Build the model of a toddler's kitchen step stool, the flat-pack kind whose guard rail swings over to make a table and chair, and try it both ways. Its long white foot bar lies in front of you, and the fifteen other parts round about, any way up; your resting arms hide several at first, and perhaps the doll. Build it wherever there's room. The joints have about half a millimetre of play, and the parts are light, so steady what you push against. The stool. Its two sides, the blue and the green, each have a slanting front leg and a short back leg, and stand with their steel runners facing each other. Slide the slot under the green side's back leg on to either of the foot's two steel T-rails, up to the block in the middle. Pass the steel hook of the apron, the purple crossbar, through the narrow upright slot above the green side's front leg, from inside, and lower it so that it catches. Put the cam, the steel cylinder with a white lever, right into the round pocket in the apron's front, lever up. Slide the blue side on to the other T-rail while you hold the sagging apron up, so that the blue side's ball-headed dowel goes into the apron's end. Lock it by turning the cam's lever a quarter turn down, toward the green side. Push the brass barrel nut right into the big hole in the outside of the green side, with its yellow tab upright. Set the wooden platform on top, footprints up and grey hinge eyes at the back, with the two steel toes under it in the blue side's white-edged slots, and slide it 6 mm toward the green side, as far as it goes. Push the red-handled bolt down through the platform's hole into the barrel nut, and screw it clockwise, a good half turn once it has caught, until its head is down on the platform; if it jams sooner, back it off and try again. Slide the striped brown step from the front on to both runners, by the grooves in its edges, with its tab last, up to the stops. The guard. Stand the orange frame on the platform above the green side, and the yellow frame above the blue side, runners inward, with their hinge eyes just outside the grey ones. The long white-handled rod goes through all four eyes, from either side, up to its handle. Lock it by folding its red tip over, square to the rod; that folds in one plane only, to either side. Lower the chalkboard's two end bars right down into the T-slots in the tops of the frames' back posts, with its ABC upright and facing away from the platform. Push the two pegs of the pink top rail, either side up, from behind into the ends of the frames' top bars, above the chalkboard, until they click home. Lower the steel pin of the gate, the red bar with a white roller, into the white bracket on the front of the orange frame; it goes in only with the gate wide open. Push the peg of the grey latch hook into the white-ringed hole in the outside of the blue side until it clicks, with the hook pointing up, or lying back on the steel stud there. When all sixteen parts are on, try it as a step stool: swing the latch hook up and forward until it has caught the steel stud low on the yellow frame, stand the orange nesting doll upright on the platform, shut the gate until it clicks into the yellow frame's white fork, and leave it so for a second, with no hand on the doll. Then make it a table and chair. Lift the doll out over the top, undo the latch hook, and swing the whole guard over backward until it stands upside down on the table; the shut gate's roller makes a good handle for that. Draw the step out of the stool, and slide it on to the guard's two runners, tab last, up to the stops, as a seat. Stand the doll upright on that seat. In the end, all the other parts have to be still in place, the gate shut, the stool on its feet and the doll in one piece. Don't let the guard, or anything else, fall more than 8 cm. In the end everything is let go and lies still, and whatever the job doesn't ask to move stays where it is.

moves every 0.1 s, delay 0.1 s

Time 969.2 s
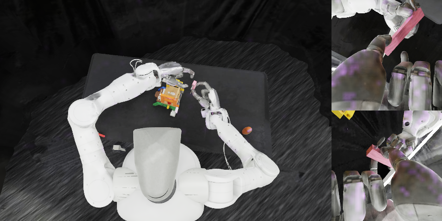C572 R534751364413498549451519415017e604742259 L525732366572564475548479585037e416694312

L501502501
hold
hold
hold
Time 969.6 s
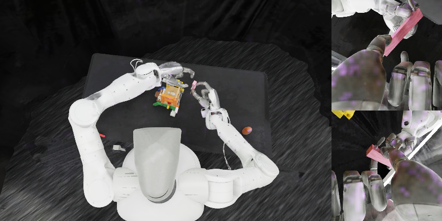C572 R534751364413498549451519415017e603742259 L525733366572564474548480585037e417695312

hold
hold
hold
L503502499
